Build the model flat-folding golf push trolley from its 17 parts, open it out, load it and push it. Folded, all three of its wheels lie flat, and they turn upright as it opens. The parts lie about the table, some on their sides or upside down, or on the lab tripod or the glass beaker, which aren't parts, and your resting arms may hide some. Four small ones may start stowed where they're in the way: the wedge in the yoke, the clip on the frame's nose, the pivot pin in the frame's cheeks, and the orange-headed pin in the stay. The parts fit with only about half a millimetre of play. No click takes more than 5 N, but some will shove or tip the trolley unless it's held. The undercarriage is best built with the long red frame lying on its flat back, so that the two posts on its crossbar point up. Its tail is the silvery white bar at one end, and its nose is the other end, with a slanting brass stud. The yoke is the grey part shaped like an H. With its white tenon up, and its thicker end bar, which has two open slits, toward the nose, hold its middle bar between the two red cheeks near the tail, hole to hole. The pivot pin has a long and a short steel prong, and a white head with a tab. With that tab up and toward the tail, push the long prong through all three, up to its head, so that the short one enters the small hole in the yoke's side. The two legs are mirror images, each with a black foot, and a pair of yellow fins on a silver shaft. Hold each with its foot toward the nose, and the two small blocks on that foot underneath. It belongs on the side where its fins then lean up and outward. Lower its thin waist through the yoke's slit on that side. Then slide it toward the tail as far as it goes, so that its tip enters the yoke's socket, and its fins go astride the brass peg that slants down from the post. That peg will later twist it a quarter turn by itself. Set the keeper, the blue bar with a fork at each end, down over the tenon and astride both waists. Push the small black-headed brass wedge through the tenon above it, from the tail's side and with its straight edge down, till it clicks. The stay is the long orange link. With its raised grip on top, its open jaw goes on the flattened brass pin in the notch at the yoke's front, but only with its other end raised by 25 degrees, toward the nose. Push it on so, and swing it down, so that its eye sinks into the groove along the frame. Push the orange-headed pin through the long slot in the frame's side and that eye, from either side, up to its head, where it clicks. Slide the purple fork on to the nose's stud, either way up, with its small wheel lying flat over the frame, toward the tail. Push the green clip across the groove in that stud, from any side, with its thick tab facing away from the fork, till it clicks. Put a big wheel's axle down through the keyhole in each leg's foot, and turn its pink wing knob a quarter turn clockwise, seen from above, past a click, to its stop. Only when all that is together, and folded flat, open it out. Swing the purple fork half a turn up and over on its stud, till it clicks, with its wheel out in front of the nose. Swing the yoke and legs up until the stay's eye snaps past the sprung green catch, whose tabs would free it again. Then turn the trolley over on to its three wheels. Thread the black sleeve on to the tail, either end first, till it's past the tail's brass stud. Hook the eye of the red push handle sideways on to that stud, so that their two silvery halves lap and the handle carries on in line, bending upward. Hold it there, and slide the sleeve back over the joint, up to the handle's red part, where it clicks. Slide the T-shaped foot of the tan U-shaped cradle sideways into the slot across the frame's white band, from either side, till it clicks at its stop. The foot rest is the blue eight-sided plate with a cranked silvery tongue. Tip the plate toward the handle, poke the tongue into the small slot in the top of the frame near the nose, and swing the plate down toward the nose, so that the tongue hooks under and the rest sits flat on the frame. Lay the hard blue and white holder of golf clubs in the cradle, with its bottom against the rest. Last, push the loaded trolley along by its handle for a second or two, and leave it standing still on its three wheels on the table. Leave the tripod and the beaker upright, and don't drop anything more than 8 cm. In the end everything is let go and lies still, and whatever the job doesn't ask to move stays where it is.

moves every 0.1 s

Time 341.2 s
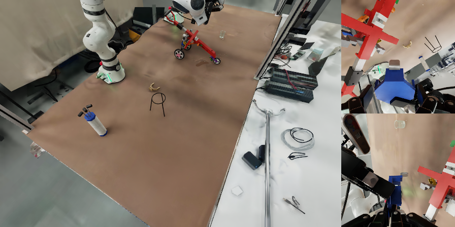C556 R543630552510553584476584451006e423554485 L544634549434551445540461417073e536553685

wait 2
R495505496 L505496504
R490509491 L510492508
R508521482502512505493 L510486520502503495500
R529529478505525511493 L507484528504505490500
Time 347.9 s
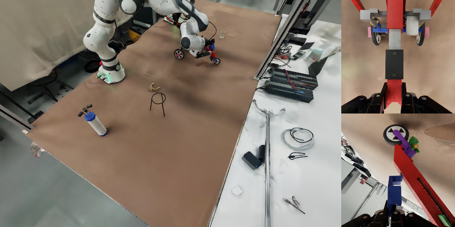C556 R578673532562542567424552538006e448573479 L508652566483598511456502410023e525555675

R507500496507499514493
R507501497507499515493
R507501498507499515493
R507501498507499515493
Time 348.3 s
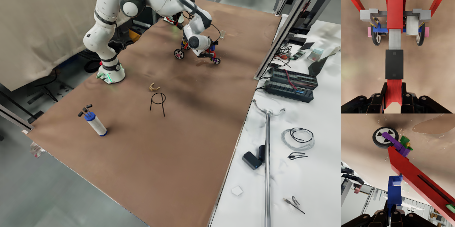C556 R581673530552546572415530543006e451576478 L507652566483598511456502410023e525555675

R507502497508499515493
R507502497507499515493
R508503497507498515493
R508503498507499515493
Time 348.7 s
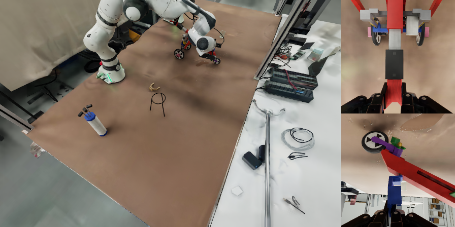C556 R584674529541548577411505544006e455581477 L507652565483598511456502410023e525555675

R508504497507499515493
R507504497507499514493
R507505497506499514493
R507505497506499514493
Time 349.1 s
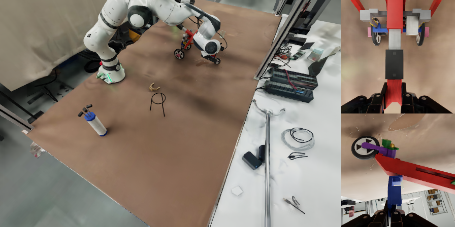C556 R587675528531547583412482543006e459589475 L508652565483598511456502410023e525555675

R506505497506499513493
R504504498503500508493
R503504498503500507493
R503504499504500510493
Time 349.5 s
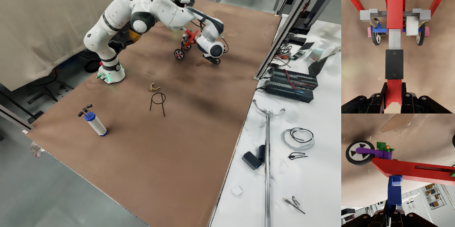C556 R588676527525545586415467542006e463595475 L508652565483598511456502410023e525555675

R503504498503499508493
R504505497503499507493
R503504498504499510493
R503504498503499507493
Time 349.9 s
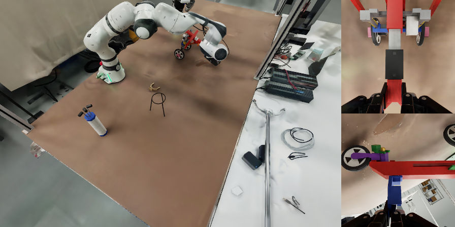C556 R590678527519542589419455539006e465602474 L508652565483598511456502410023e525555675

R502503498
hold
hold
hold
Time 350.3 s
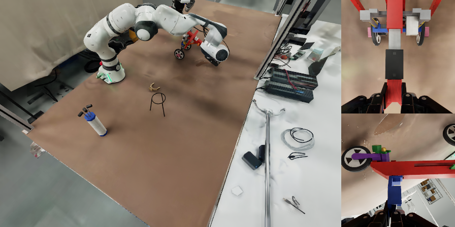C556 R590678527519542589420454538006e466605474 L508652565483598511456502410023e525555675

hold
R499501499499500501514 L500500500500500500514
R500500499500500501509 L500500500500500500512
R500500500500500500509 L500500500500500500512
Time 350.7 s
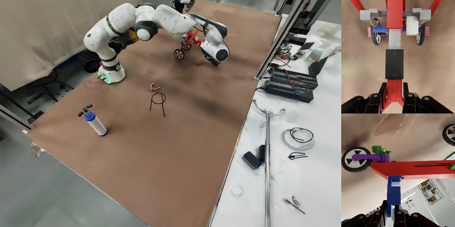C556 R590678526519543589420454539015e466604474 L508652566483598511456502410032e525555675

L500500500500500500506
hold
hold
hold
R499496492500500500540 L502492499500500500507
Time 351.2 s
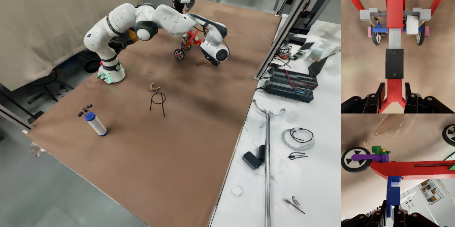C556 R590678526519542589420454539017e465603473 L508651565483598511456502410036e525555676

R497493485500500500540 L503484498500500500507
R482491471494494492540 L515470497493499502506
R468492463488489484540 L525461495486499505500
R453498465483484478540 L540463497476499507500
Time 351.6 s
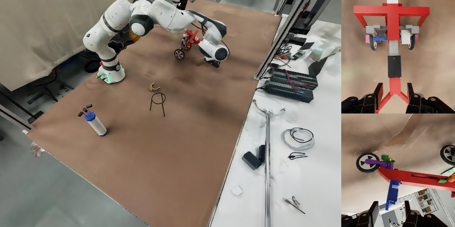C556 R584675516517548586412468535047e462596470 L514640563480598500457492410042e524552681

R447505470480480473540 L546472497471499508500
R444512475479478473531 L551480497469498508500
R444511474479477474521 L550479496469498508500
R443509473480474476512 L547478492470498507500
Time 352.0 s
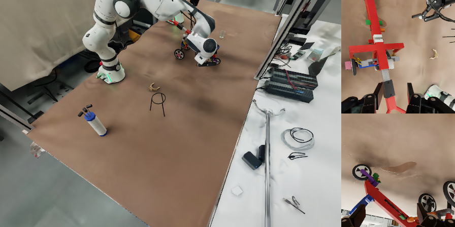C556 R562678503513566574401514505085e449576471 L535628560470586459462450422042e517547699

R444510473480473478500 L545480492472499507500
R445510473481472480500 L523494491484500504500
R445510473481470480500 L503506489494500502500
R444510473482468482500 L493507490
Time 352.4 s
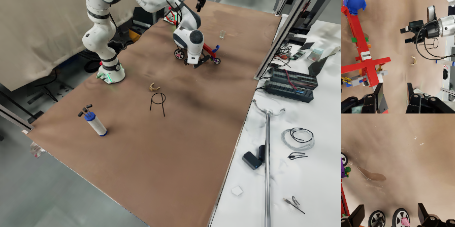C556 R539682492508581558419539456087e435562474 L546625557465571439466430437042e519547700

R444510473482468484500 L500501495
R445510472483467486500 L502498501
R445509472483466487500
R445509472484464489500
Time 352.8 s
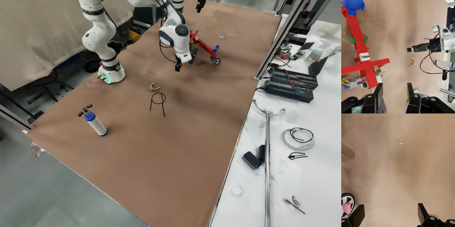C556 R513686480502593536470535411087e418553479 L546626556466571438467429438042e519547699

R445509472484464491500
R445509471484464494500
R446509471484463495500
R446509472485462497500
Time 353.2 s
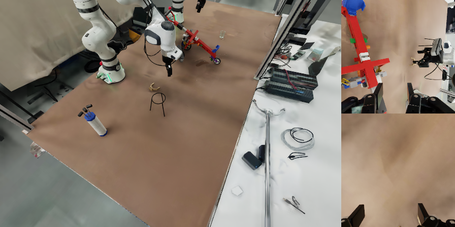C556 R490690468497599513527514405087e404549483 L546626556466571438467429438042e519547700

R446509472486462499500
R448512472487464502500
R452514473488465503500
R474517484493481502500
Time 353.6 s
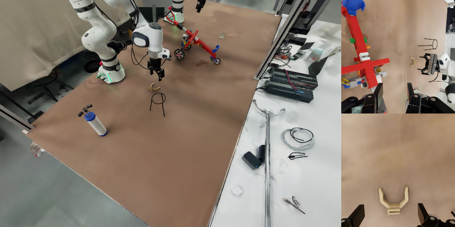C556 R470696458492599493571501429087e395547486 L546626556466571438467429438042e519547700

R493518494498496499500
R504511499
R501505498
R500498498
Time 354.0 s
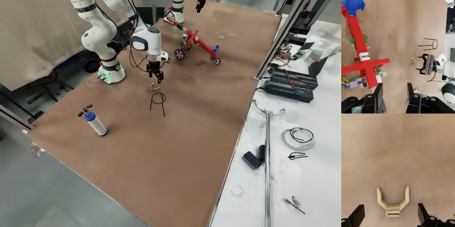C556 R469700457493600493572500430087e398548485 L546626556466571438467429438042e519547700

hold
hold
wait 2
R499505500
R499510499
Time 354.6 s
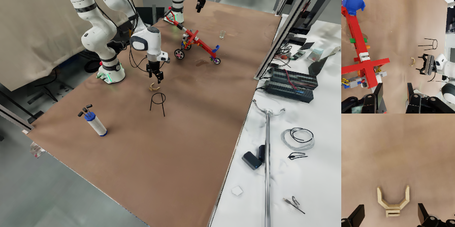C556 R469700457493599493572500431087e399548484 L546626556466571438467429438042e519547700

R500524498499500501500
R500534497
R501532498
R501523498
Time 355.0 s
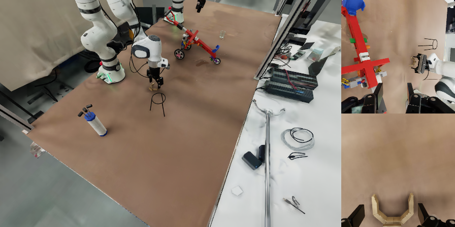C556 R468712457492599492572500431087e411551478 L546626556466571438467429438042e519547700

R501510498
R501507499
R502503499
R501502499
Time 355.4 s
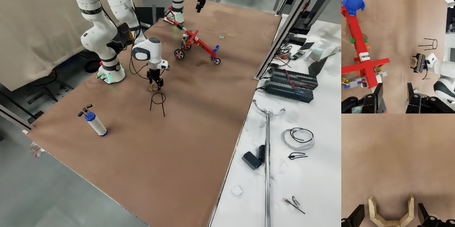C556 R468714456492599492572500431087e414552476 L546626556466571438467429438042e519547700

R501501500
hold
R501501500500500500460
R501500500500500500460
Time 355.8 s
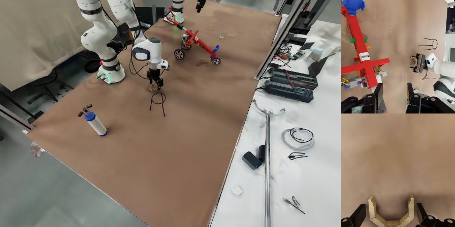C556 R468714456492599492572500431079e414552476 L546626556466571438467429438042e519547700

R501500500500500500460
R501501500500500500460
R500501501500500500460
R500501501500500500460
